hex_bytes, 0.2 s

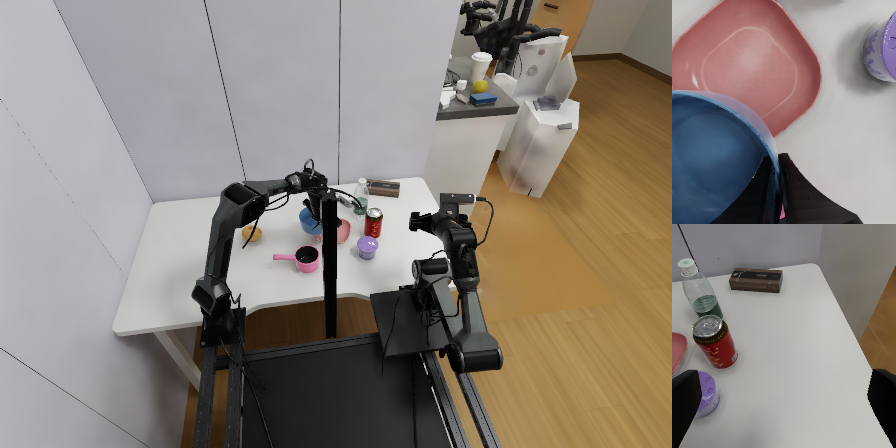R 281 689 721, 0 50 87, 100 5 -2, 106. L -36 852 852, 12 98 14, 74 0 -68, 4. Camera 963, 0 70 71, 100 0 0

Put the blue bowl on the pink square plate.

80080080080080080001381081381B8007FC80FFFF
